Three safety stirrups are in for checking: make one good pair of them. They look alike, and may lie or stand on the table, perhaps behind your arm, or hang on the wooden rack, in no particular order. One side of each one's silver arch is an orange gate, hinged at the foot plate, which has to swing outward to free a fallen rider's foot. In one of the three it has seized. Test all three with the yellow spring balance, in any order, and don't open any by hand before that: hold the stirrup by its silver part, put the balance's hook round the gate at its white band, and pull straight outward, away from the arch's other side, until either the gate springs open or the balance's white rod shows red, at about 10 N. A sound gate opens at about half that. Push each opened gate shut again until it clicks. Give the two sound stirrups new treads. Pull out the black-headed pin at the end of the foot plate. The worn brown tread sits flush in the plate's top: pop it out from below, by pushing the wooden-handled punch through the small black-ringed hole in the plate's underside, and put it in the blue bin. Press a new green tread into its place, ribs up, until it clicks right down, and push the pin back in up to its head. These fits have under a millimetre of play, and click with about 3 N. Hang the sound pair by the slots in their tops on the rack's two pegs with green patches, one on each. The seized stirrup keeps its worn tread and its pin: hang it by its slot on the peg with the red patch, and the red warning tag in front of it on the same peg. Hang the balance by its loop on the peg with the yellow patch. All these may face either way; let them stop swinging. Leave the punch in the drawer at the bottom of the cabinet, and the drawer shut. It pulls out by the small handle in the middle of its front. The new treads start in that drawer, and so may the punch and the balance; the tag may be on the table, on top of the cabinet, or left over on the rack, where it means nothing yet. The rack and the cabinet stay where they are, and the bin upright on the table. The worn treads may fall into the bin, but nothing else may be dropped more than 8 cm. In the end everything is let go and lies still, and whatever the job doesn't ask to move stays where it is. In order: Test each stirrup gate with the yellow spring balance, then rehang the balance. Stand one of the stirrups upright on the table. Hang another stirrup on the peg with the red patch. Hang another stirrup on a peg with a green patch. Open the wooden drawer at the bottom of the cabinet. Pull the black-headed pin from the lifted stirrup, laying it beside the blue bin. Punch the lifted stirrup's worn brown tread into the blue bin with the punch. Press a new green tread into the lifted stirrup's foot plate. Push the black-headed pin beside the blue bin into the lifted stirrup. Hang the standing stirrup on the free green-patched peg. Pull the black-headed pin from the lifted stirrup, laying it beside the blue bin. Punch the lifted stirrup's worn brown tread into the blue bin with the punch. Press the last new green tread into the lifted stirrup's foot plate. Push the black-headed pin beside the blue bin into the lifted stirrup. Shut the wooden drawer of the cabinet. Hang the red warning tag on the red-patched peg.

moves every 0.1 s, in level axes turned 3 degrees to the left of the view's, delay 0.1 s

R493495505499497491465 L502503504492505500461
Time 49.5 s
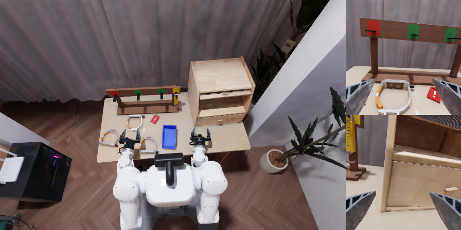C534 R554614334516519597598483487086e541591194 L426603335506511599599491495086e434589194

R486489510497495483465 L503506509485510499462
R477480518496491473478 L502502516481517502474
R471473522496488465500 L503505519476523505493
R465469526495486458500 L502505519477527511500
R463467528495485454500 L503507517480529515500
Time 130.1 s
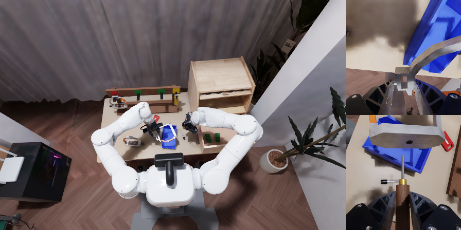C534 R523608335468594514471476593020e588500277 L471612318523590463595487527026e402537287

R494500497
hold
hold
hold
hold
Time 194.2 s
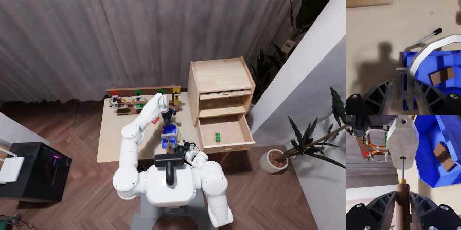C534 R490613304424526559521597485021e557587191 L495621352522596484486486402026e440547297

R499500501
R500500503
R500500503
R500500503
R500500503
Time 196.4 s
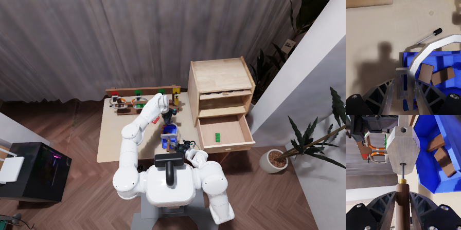C534 R490613306424526559521597485021e561588194 L495621352522596484486486402026e440547297

R498491471501489501490
R500486470503479503490
R517472487508472501490
R529462498510467500490e572492565
R543457515513473498490e578477571
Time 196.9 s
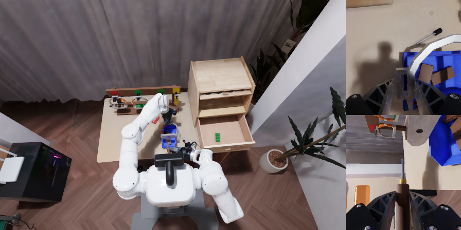C534 R491603293407518532518598498021e575582198 L495621352522596484486486402026e440547297

R549462519513479495490
R553467522512486494490
R556472524511489493490e553430545
R558479525511492492490e538433534
R561484526510495491490
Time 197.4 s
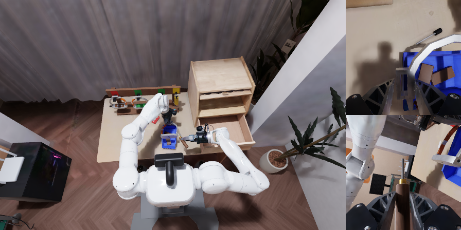C534 R516584302402519506520595525021e606560226 L495621352522596484486486402026e440547297

R562489526509497491490
R562491528510499491490e510463514
R563497527509501489490e508465512
R565502525509503488490
R564506525509504488490
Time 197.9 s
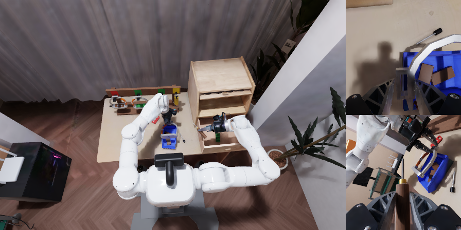C534 R547580315406534506533585542021e613541234 L495621352522596484486486402026e440547297

R563510524508505487490
R562515524508507487490
R561519522508508486490
R559525520507509485490
R558528519506510483490
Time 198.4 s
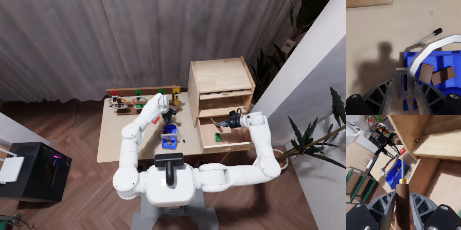C534 R576586325417552520555569548021e613539237 L495621352522596484486486402026e440547297

R554535516505512481490e502490498
R552539515505513480490e502487495
R548548509503515477490
R543552508502517475490
R531555501500518473490
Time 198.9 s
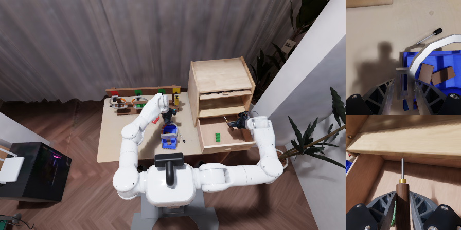C534 R606607336453575546588534534021e614535235 L495621352522596484486486402026e440547297

R522556500500519473490
R509552496498514480490
R496544496498508490490
R496529499500504496490
R495519501
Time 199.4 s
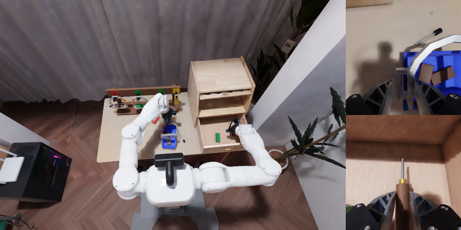C534 R615631337494585552599501510021e613539234 L495621352522596484486486402026e440547297

R500509501
R500503500
hold
hold
R500500500500500500520
R500500500500500500520
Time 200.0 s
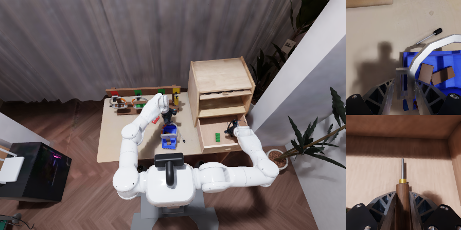C534 R615635337494585553600501509022e612543234 L495621352522596484486486402026e440547297

R500500500500500500516
hold
hold
hold
hold
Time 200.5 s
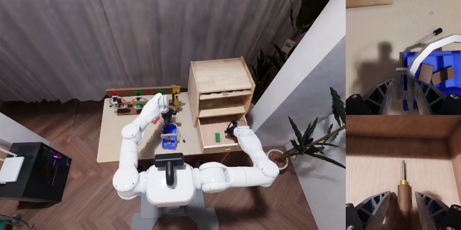C534 R615635337494585553600501509039e613543234 L495621352522596484486486402026e440547297

R501488497
R501477494
R503467492501492495540
R502466490502485491540
R504470492504473484533
R505475495506464480514
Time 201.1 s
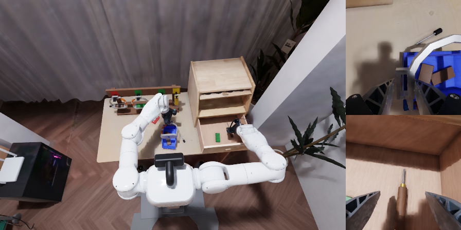C534 R615621335493583556597492524077e613521236 L495621352522596484486486402026e440547297

R505477498506461478505
R505477500507460476500
R504478502508460476500
R504481502507460477500
R502484503508461477500
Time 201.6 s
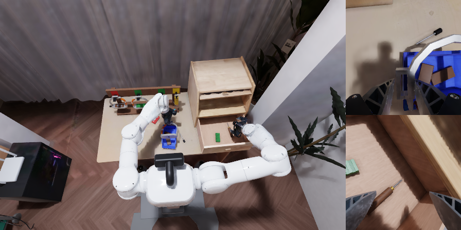C534 R616608336483579559545453576085e610505240 L495621352522596484486486402026e440547297

R500485504509461477500
R496490502509460478500
R495492502510460479500
R492497500511460480500
R489500499511460481500
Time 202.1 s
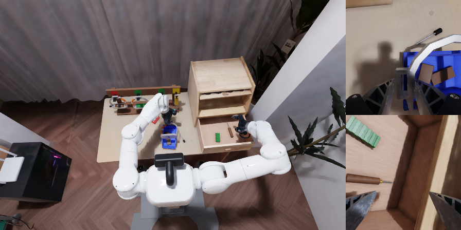C534 R615602337473578557471437572085e609503241 L495621352522596484486486402026e440547297

R486504497511460482500
R485505496512460483500
R483509493513459484500
R482510492514458485500
R481513490514458487500
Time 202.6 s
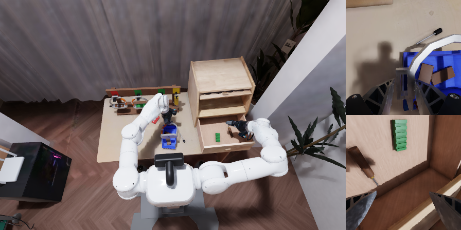C534 R606605334458578546413451504085e611512241 L495621352522596484486486402026e440547297

R481514489514458488500
R481517487514458489500
R481518486513458490500
R482518484514458491500
R483518484514458493500
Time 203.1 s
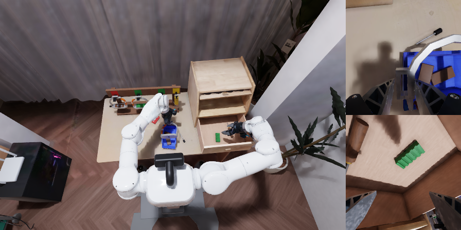C534 R596611328444577529433478429085e610516251 L495621352522596484486486402026e440547297

R485515486512463496500
R488513489510467497500
R492510491508476498500
R494507494506482499500e496508509
R498504497503491500500
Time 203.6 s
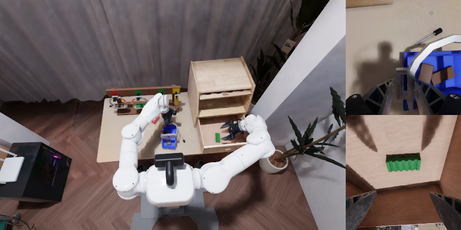C534 R589617322437577510484499401085e605518263 L495621352522596484486486402026e440547297

hold
hold
hold
hold
R500512499
R500523499500500499500
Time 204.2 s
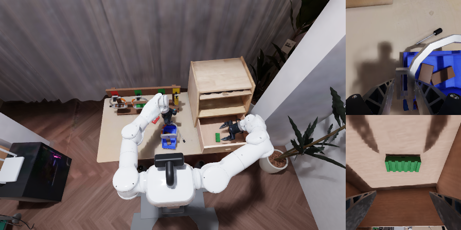C534 R589617322436577508488500401085e605519264 L495621352522596484486486402026e440547297

R501528498
R500527500
R501524499
R500521499
R500516500
